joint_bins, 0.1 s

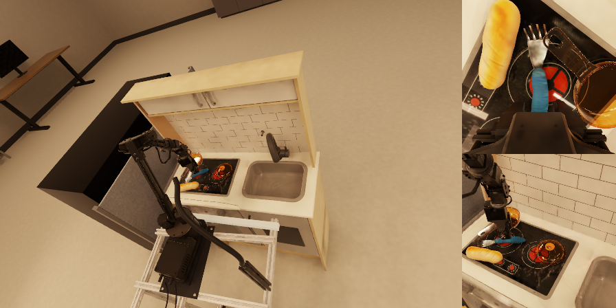R joints 25 26 24 1 38 -100, 288 128 114, 1 0 -100, 84 54 1, 33. Camera -208 -498 837, 56 45 -70, 27 -89 -36

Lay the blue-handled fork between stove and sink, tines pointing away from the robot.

129 129 127 128 129 128 145
